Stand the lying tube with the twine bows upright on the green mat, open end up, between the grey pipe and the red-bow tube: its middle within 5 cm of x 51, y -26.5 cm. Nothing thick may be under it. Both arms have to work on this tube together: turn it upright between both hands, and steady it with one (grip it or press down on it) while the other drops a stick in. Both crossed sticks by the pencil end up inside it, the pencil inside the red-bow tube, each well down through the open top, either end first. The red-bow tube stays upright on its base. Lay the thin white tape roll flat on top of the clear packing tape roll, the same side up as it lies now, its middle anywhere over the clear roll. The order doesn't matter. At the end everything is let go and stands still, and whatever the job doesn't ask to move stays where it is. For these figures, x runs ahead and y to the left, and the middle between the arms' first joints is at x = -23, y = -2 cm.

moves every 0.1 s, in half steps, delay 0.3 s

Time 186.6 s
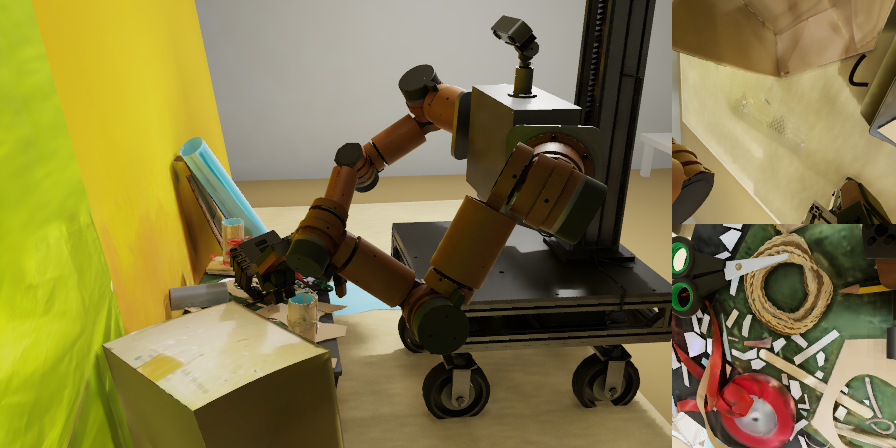C520 R448727712506600507599495491010e515647804 L492682622554580474421559519151e547660569

R498500502500492500500
R496500504
hold
hold
hold
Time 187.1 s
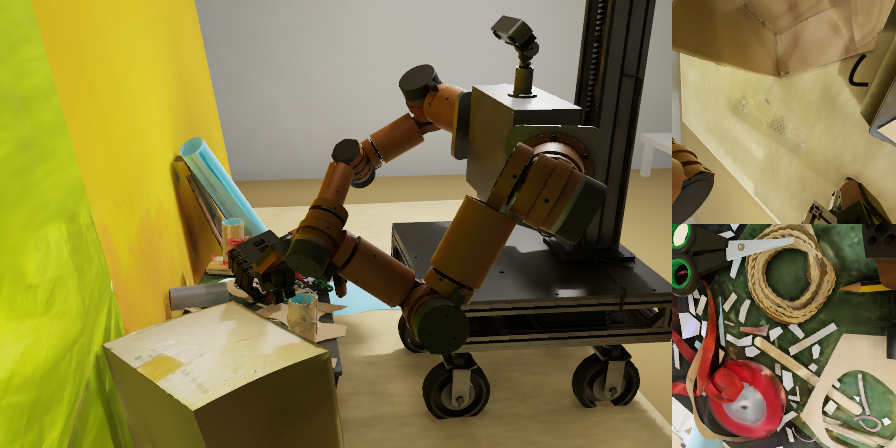C520 R448727713505600508600495500010e513645807 L492682622554580474421559519151e547660569

R500500500500496500500
R500500498500492500500
R498500500500490502500
R500500500500488500500
R500500502502488500500
R498500502502486500500
R498500502500486500500e497496510
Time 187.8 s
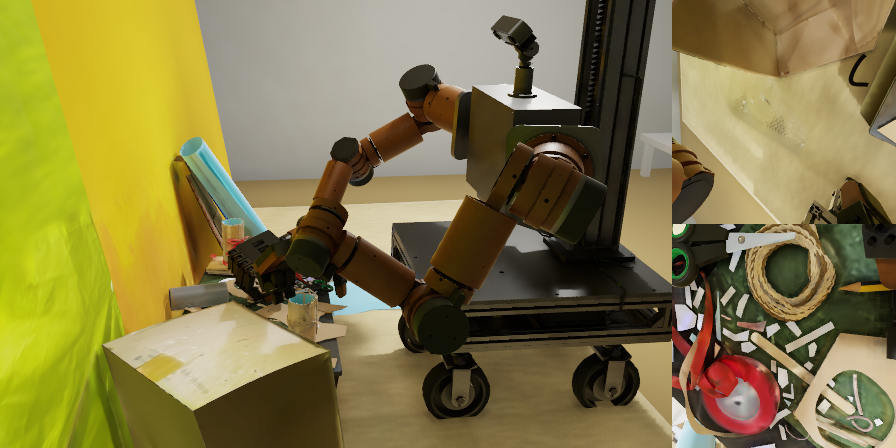C520 R448727712505600507600495506010e512644807 L492682622554580474421559519151e547660569

R498500504500488502500e499498508
R500502502500488500500
R500502502502486500500
R498502502502486500500
R498502502502488500500
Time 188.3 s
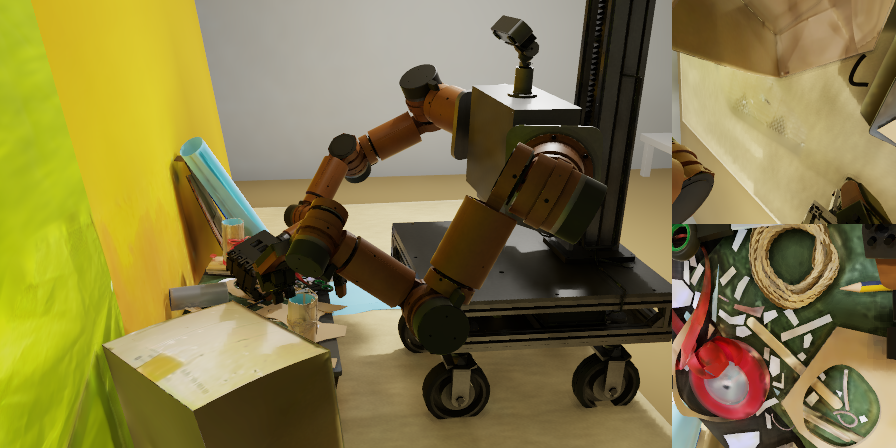C520 R448727712504600508598495518010e510641809 L492682622554580474421559519151e547660569

R498500504502494502500e500500502
Re503506506
hold
hold
hold
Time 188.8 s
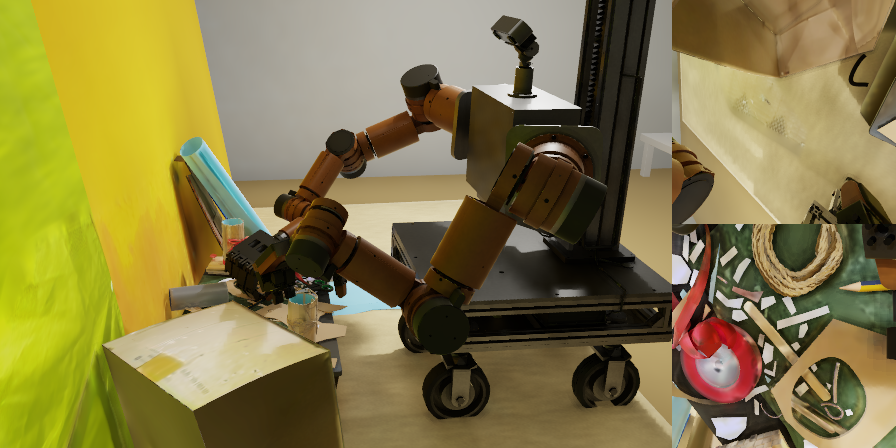C520 R448727712502600509596495527010e508638808 L492682622554580474421559519151e547660569

hold
hold
hold
hold
hold
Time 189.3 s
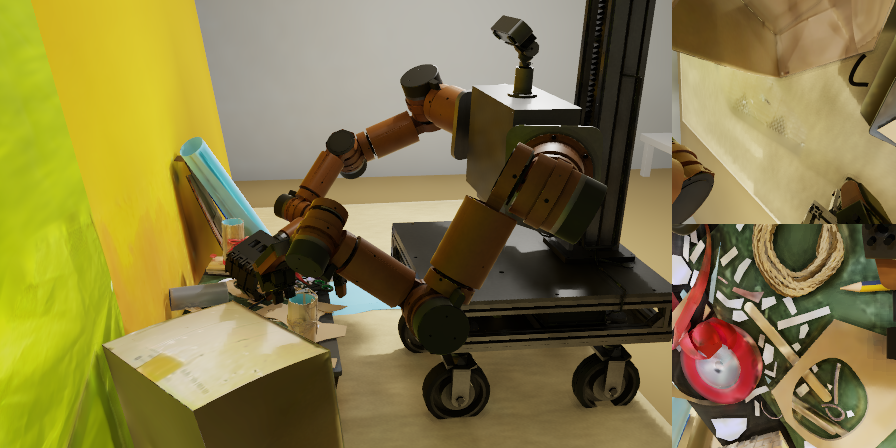C520 R448727712503600509596495527010e508639808 L492682622554580474421559519151e547660569

hold
R500492500
R500484500
R500484500500504502500
R500486500500510502500
R504494502500522504511
R504500502499530508511e550568507
R510504499496520502500e536548502
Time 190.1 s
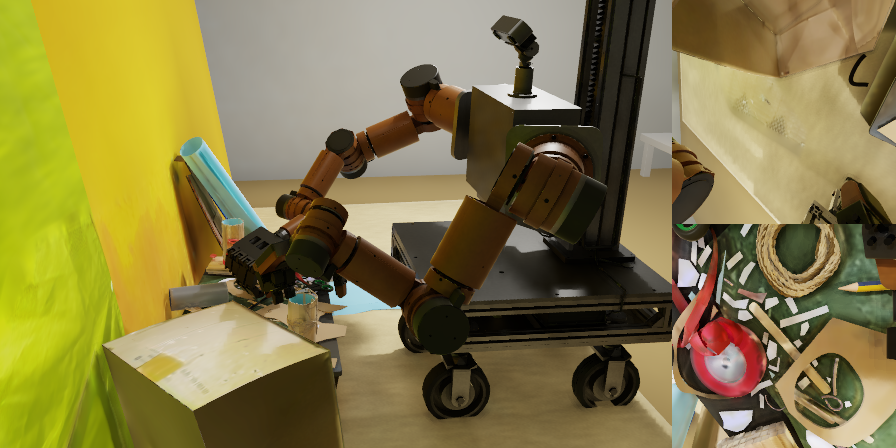C520 R448724712501600509597496525010e508639810 L492682622554580474421559519151e547660569

R510504499496520500500
R502500504499528506500
R508502499498520504500
R508502499500518504500
R502500502501528508500
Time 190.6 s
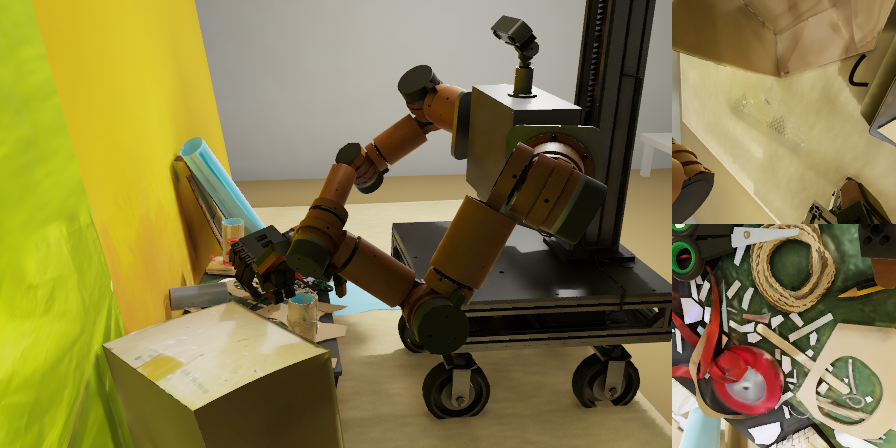C520 R447723714497599510600503502021e517650810 L492682622554580474421559519151e547660569

R506502497500520504500
R506502497500518504500
R502500504499526508500
R504502498500518504500
R504502498500520504500
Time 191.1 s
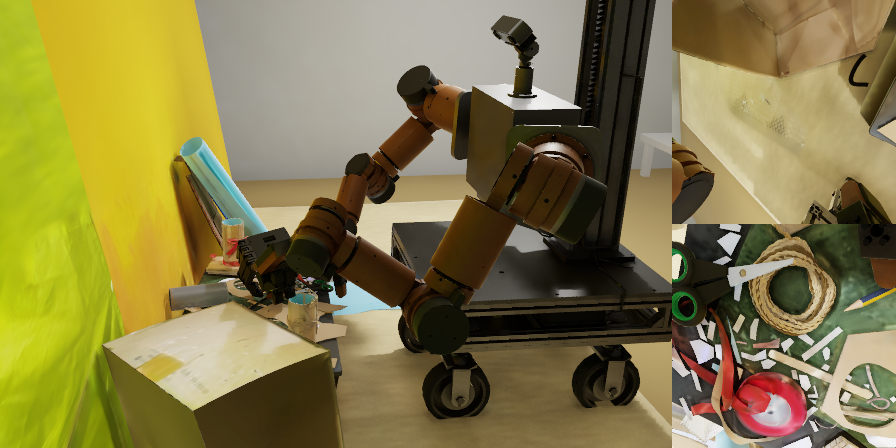C520 R448723714494599511598508481021e525656801 L492682622554580474421559519151e547660569

R502498502499528508500
R506500497501518506500
R504500496500506502500
hold
hold
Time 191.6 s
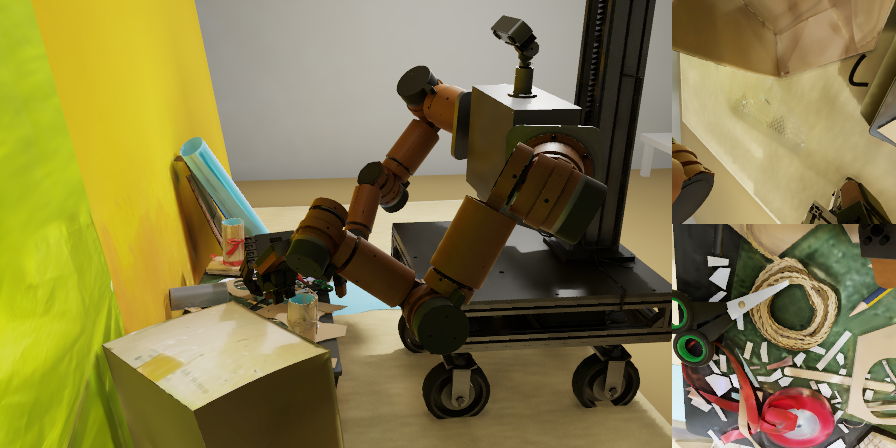C520 R448723715490599513591514460021e533659788 L492682622554580474421559519151e547660569

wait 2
R498502500
hold
R500504500502500500500
R498504500
R498504500
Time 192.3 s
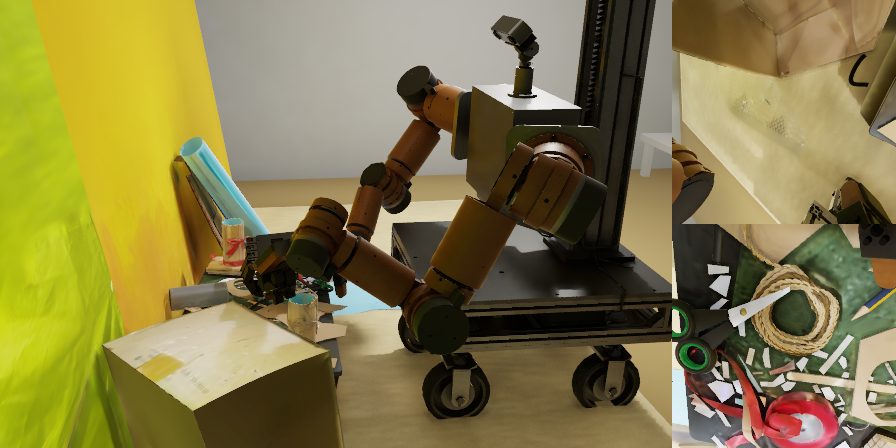C520 R448724715490599512590514459021e535659785 L492682622554580474421559519151e547660569

R500506502
R500506502
R498504500
R498504500
hold
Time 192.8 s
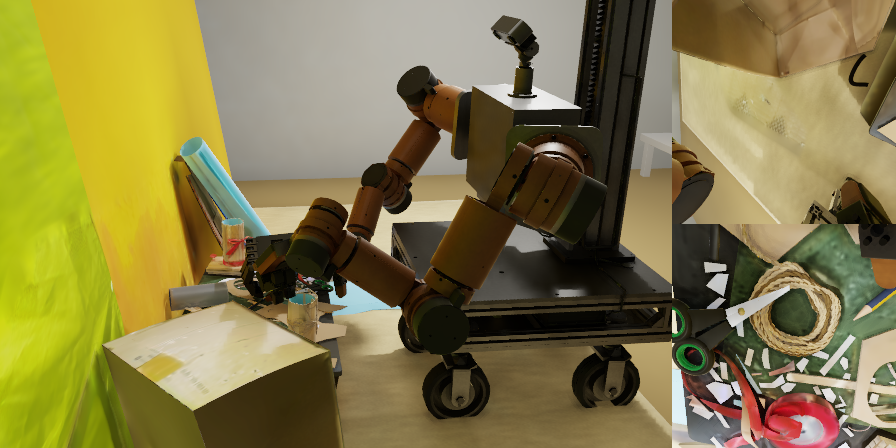C520 R448725715490599513590515459021e536659784 L492682622554580474421559519151e547660569

R500504500
Re493492493
Re490492495
R498502500
hold
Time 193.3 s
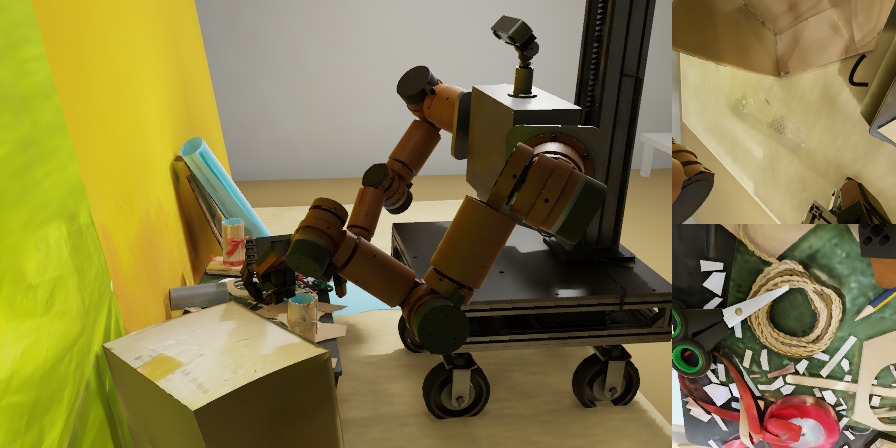C520 R448726715490599513590514459021e536659783 L492682622554580474421559519151e547660569

R500504502
hold
R500500500
hold
hold
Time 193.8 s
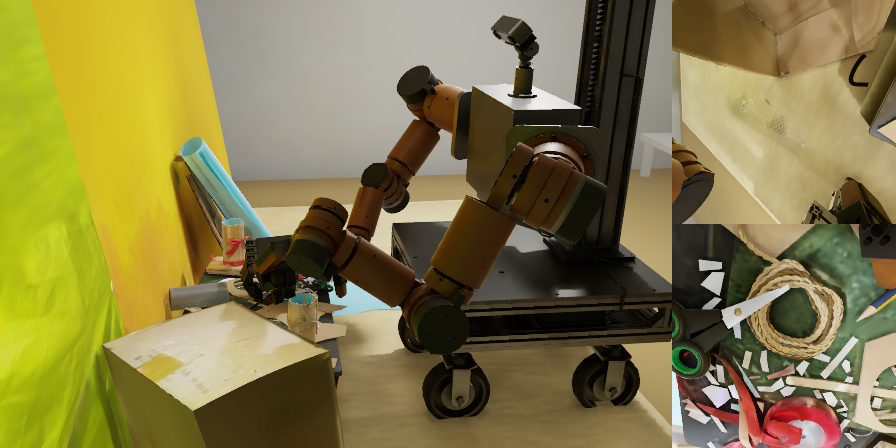C520 R448726715490599513590515459021e536659783 L492682622554580474421559519151e547660569

hold
hold
R500502500498500496500
R498504502495502493500
R498504502496502496500
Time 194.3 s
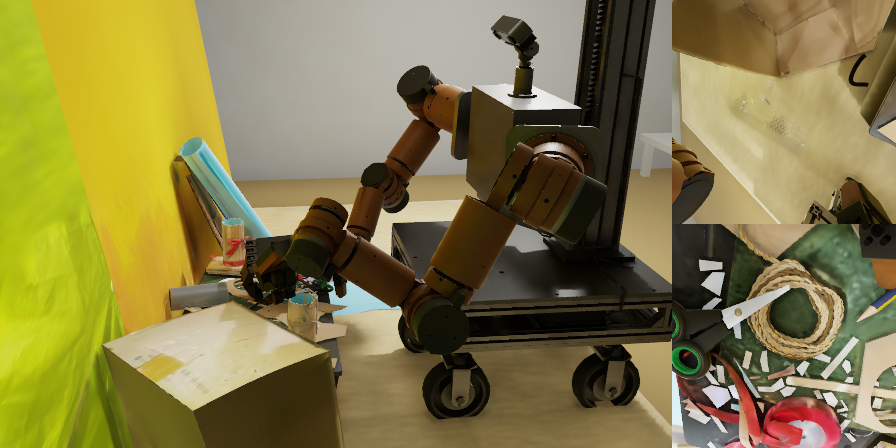C520 R448726715490599513590515459021e536659783 L492682622554580474421559519151e547660569

R500504502497500492490
R500504502495500487490
R498504502493500487500
R498504500493500487500
R498504502495500489500
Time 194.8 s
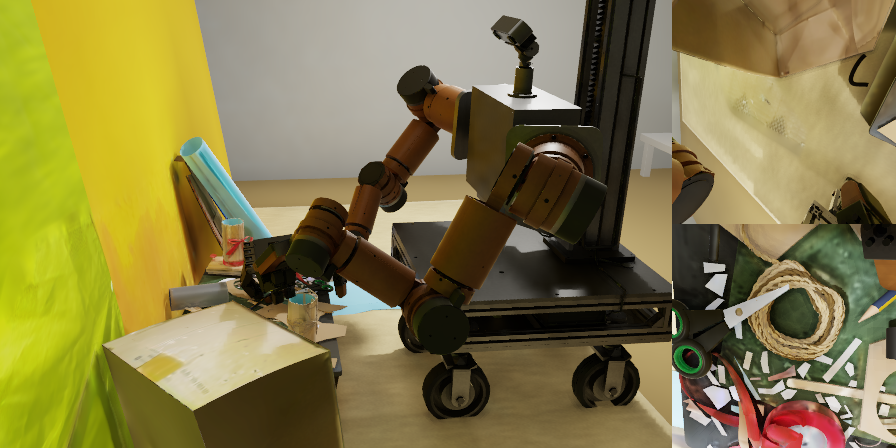C520 R448727715497599510591507458012e533658786 L492682622554580474421559519151e547660569

hold
Re490492501
Re492494499
hold
hold
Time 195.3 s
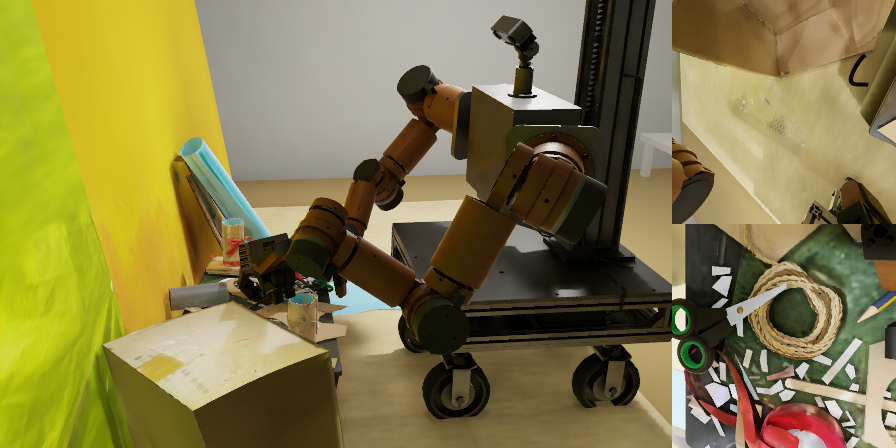C520 R448728715505600505591498458011e530657789 L492682622554580474421559519151e547660569

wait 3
R498500502
R498500502502500504500
R496500502
R498500502504500504500
hold
R500500500500500500500
